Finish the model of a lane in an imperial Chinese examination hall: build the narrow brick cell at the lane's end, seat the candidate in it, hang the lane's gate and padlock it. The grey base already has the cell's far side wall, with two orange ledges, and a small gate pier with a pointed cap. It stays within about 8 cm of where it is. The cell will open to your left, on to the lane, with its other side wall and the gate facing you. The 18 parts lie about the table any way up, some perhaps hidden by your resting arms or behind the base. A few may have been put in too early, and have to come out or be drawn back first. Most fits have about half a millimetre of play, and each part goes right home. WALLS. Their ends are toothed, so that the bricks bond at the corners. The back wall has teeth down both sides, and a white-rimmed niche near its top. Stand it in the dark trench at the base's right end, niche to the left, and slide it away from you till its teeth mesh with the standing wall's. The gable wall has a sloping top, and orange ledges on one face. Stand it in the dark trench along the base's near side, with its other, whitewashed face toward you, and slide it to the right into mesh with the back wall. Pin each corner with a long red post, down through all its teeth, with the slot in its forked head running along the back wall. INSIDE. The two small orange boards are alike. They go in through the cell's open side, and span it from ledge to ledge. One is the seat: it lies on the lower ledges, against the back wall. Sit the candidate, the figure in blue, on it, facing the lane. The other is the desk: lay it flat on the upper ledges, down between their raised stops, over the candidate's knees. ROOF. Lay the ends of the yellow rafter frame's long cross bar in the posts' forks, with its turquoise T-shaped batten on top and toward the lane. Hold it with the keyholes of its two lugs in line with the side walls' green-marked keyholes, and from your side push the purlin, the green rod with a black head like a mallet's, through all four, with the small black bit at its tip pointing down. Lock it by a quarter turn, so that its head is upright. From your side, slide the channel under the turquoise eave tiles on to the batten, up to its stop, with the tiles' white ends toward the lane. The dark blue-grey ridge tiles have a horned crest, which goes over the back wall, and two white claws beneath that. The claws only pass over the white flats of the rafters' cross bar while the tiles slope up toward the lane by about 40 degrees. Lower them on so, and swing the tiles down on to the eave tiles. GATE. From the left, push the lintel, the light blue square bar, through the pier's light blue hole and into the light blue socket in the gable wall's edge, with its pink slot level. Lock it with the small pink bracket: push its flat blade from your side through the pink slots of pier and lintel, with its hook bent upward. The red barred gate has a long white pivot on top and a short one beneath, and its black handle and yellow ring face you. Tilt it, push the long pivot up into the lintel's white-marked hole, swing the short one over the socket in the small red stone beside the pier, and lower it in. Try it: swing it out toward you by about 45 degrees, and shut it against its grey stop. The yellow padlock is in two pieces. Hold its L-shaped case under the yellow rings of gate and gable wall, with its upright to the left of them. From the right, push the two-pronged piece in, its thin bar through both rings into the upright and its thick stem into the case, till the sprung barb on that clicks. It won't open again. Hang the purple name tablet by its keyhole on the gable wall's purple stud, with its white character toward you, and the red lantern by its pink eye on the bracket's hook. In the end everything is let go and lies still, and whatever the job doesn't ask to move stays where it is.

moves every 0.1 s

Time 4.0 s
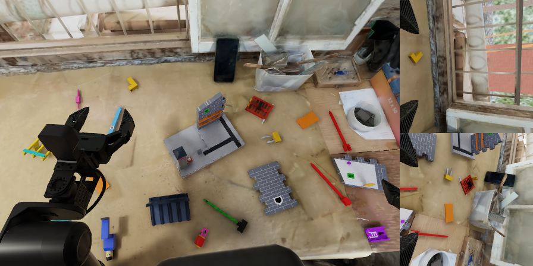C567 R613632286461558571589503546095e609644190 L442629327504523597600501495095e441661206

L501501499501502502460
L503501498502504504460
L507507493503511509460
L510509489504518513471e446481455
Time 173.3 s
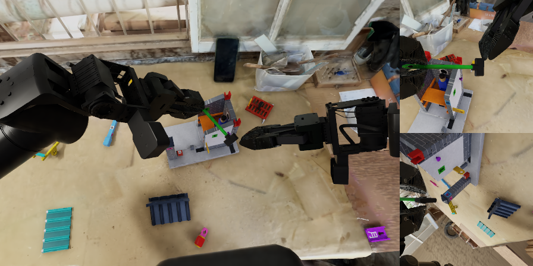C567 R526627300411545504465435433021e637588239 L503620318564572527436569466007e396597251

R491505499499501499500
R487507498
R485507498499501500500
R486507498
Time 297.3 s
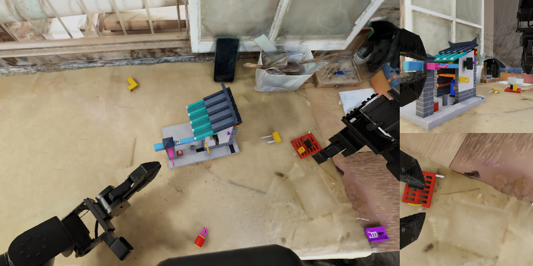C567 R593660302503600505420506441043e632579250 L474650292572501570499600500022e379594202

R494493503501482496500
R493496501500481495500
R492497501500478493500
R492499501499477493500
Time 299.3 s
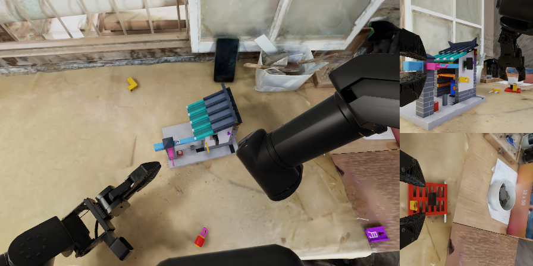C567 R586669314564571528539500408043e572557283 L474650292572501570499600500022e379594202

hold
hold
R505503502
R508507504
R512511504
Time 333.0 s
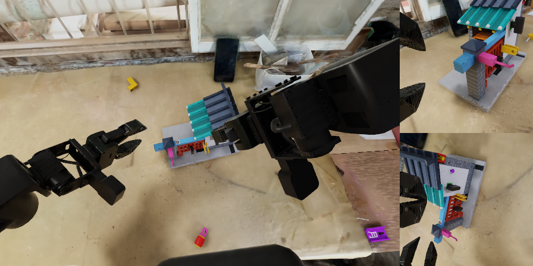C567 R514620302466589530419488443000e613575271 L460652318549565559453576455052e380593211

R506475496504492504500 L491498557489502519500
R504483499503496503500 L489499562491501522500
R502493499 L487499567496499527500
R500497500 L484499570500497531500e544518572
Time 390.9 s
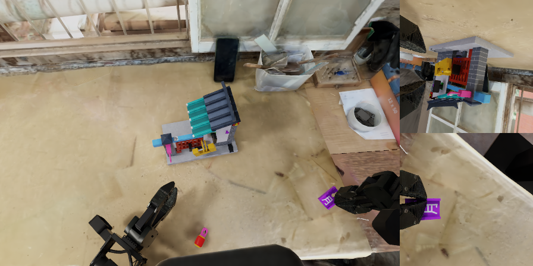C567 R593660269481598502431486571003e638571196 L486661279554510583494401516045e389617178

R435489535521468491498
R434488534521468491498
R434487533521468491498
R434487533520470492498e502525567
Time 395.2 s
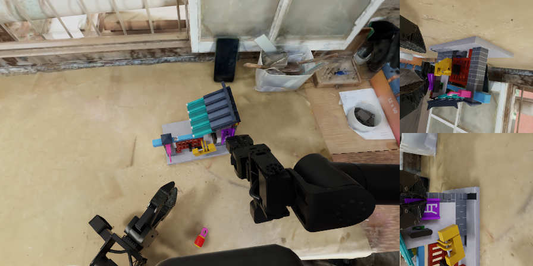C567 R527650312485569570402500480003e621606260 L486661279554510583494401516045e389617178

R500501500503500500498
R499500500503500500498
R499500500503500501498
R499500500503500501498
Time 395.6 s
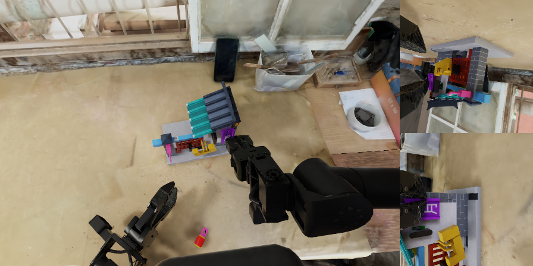C567 R527650312485567573402500480003e622607259 L486661279554510583494401516045e389617178

R500500501503500501498
R500500501503500501498
R500500501503500501498
R499500501504500501498
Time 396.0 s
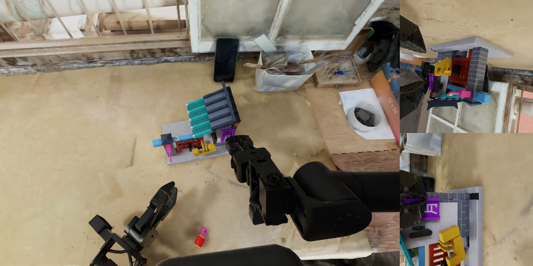C567 R527650312484564575402500480003e622608258 L486661279554510583494401516045e389617178

R499500501504500501498
R499500501504500501498
R499500501505500501498
R499500501505500501498
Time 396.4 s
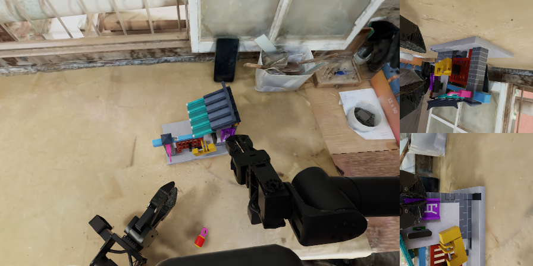C567 R527650313484559579402500480003e623610257 L486661279554510583494401516046e389617178

R499500500504500501498
R499500500504500501498
R499500501504500501498
R499500501504500501498
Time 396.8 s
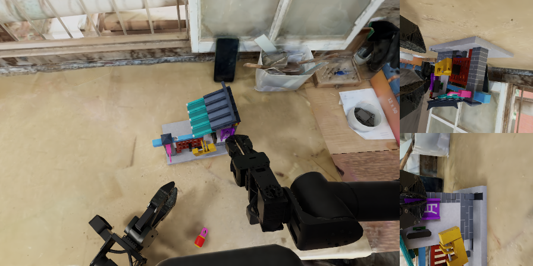C567 R526651313484555582402500480003e623612256 L486661279554510583494401516046e389617178

R499500501504500501498
R499499501504500501498
hold
hold
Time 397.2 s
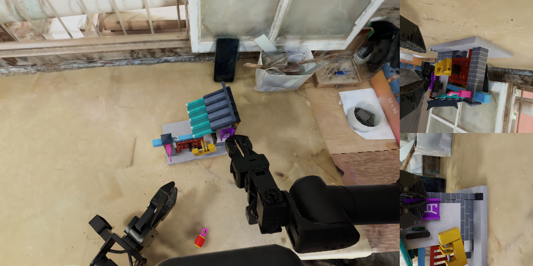C567 R526651313483552584402501480003e623613255 L486661279554510583494401516046e389617178

R499498501
R499498501
R499498501
hold
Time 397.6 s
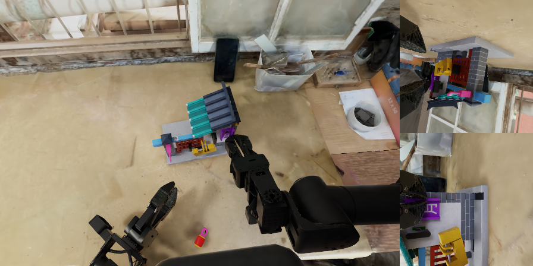C567 R526651313483551584402500480003e623613255 L486661279554510583494401516046e389617178

hold
R500501500501500501498
R500503499502500502498
R501505499
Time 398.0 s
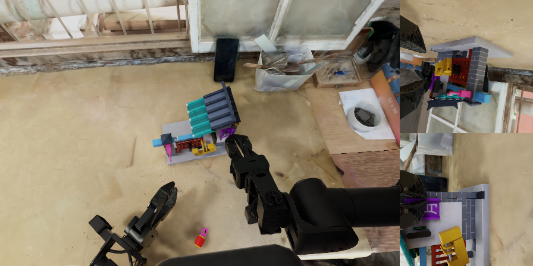C567 R526651313482549585402499480003e623614254 L486661279554510583494401516046e389617178

R501506498
R501505499
R500506499
R500504500
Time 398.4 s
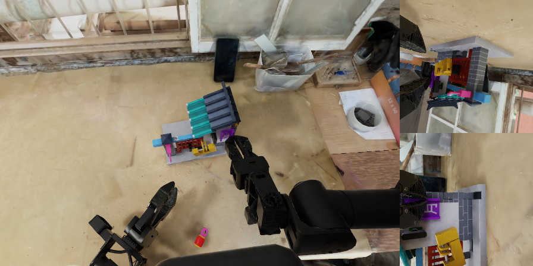C567 R526653313482549585402499480003e624614253 L486661279554510583494401516046e389617178

R500502500
hold
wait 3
R499500500500500499514
R500500500500500499512
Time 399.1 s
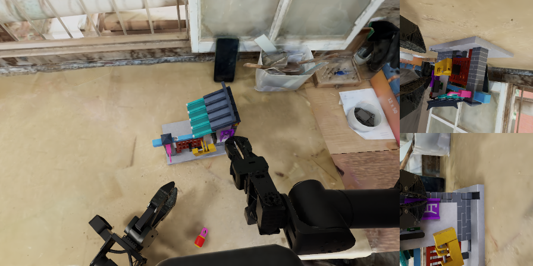C567 R526653313483550585402499480008e623614253 L486661279554510583494401516046e389617178

R500499500500500500510
hold
hold
hold
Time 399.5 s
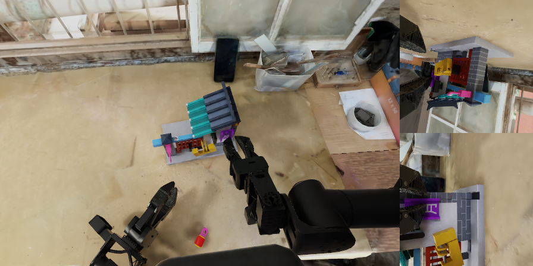C567 R526653313483550585402499480014e623614253 L486661279554510583494401516046e389617178

hold
R500498497
R501496495
R502495491
R503494489
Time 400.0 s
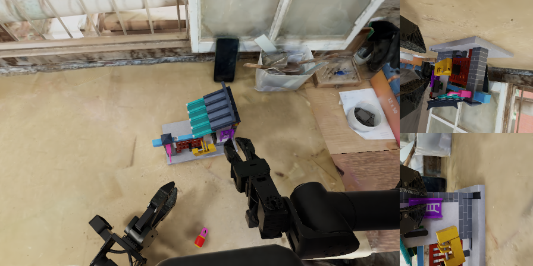C567 R527651311482550585402499480014e624614253 L486661279554510583494401516046e389617178

R503493486
R504492484
R503494487
R502496491
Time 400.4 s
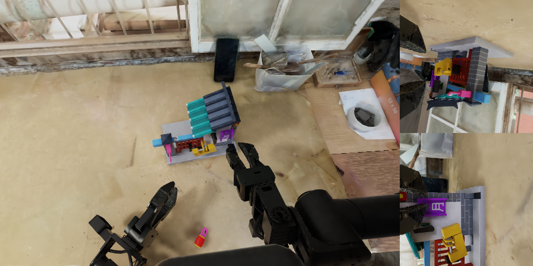C567 R528648306482550585402499480014e625613251 L486661279554510583494401516046e389617178

R502499495
R501500497
hold
hold
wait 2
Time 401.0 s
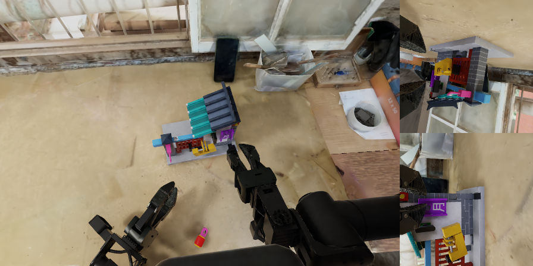C567 R528648305482550585402499480014e625613251 L486661279554510583494401516046e389617179

L500500498501502499475
L499499496502505499475
L497500491504513498480
L497499487505519497491
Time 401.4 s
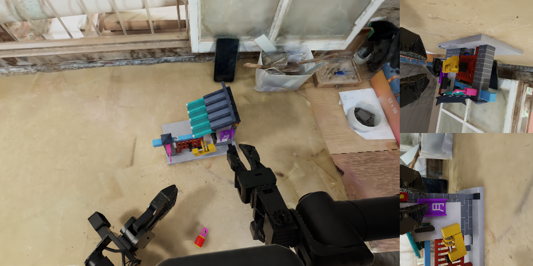C567 R528648305483550585402499480014e625613251 L486659276564504576491401513022e385611185

L497500485505525500500
L500499484505528501500
L500498489505527502500
L500498493503524503500
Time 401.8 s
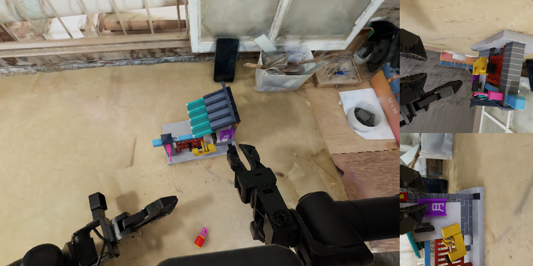C567 R528648305483550585402499480014e625613251 L487660267589502546495401512021e380602198

L501497497503521504500
L501495499503520504500
L502495499504521504500
L503496499505522505500
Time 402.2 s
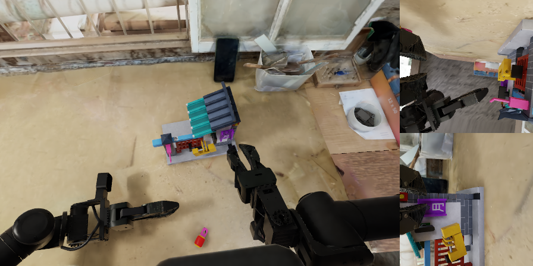C567 R528648305483550585402499480014e625613251 L489660263599507515505401511021e383613201

L504499497508524508500
L504500495510526511500
L505504495514524516500
L506508494518522519500
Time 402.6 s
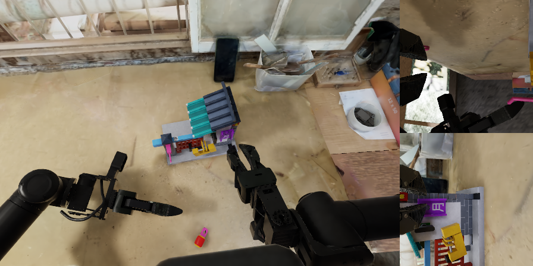C567 R528648305483550585402499480014e625613251 L490663259595528483526404491021e388623214

L508508491515517520500
L510507490512513520500
L511508490508511519500
L513507492505510518500
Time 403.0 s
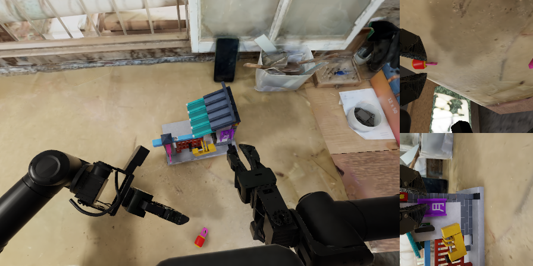C567 R528648305483550585402499480014e625613251 L494667255578556473550418472021e390621226

L513506493503508517500
L512505494502507515500
L509504495501506510500
L506502497500504506500
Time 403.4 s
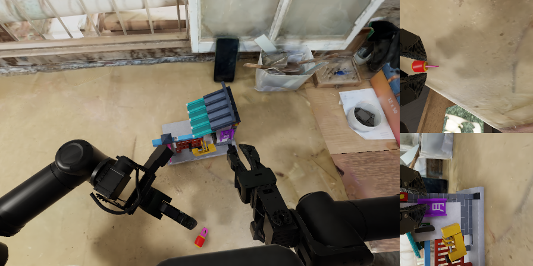C567 R528648305483550585402499480014e625613251 L498669252564570467561428466021e394620236

L502501500500501503500
hold
hold
hold
L503505499
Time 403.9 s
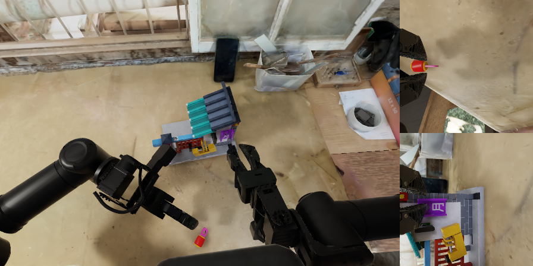C567 R528648305483550585402499480014e625613251 L498669253562571467562429466021e395620238

L507509496
L511510492499501500500
L511511491
L510511494
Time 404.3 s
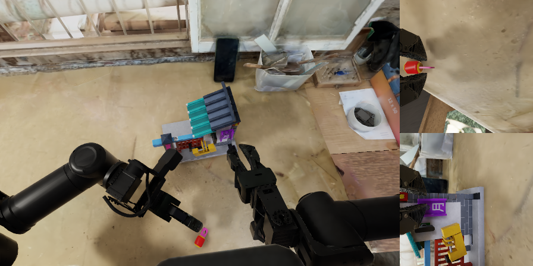C567 R528648305483550585402499480014e625613251 L502674251562571467562430465021e397623238

L509509494
L507506495
L505505496
L503502497500500500480
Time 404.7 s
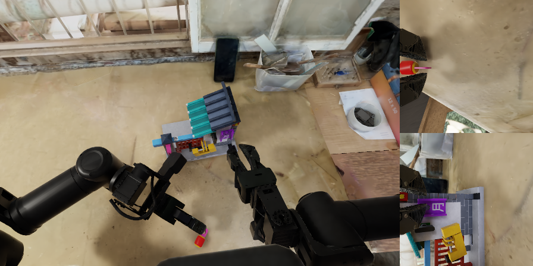C567 R528648305483550585402499480014e625613251 L504676250562571467562430465018e398625238

L502500498500500500480
L500500499500500500486
hold
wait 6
L500495500
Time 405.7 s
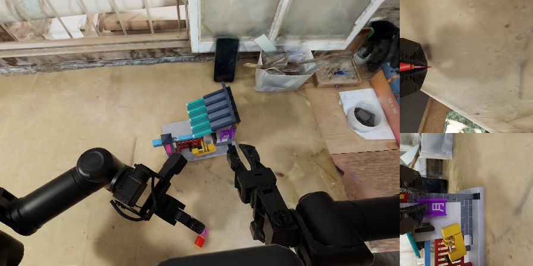C567 R528648305483550585402499480014e625613251 L504676249562571467562430466002e398625238

L500489500
L500482501501500499499
L499480501503500498499
L495478505511499492499
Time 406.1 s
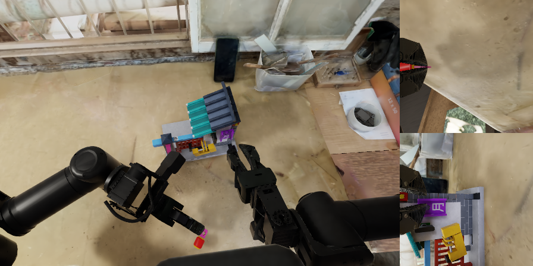C567 R528648305483550585402499480014e625613251 L504670249564570470560429463003e395622236

L492477508518497486499
L486477515520495486498
L484476521520493487499
L482476530520491488498
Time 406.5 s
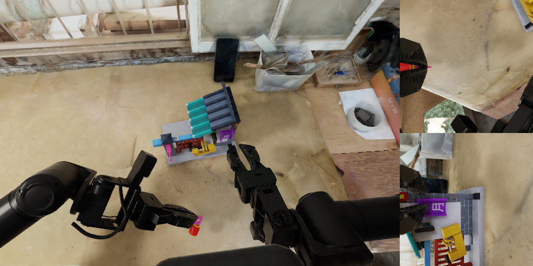C567 R528648305483550585402499480014e625613251 L499660258579561495550432447003e385611219

L480477531520491489499
L479481528519494489499
L478487522517498490499
L475492522518501488499
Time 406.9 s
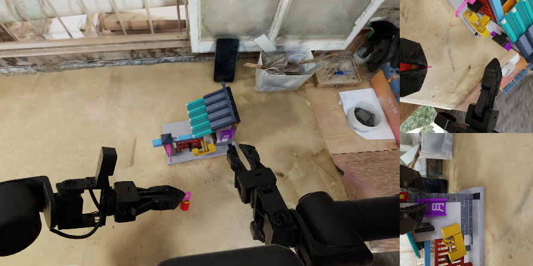C567 R528648305483550585402499480014e625613251 L491651271588544517542442430003e378590207

L473494525519503485499
L474499528518503482499
L478499532519502480499
L487500530516501483499
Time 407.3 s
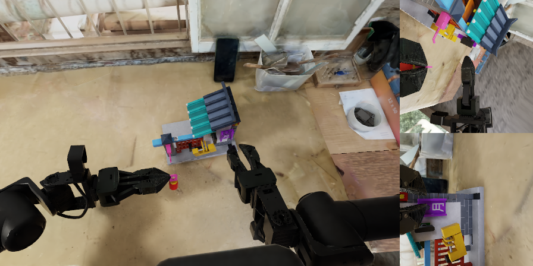C567 R528648305483550585402499480014e625613251 L482648282597515520525457413003e379595206

L492500528512500486499
L497498520508499490499
L498498515506499493498
L500498507503500497499
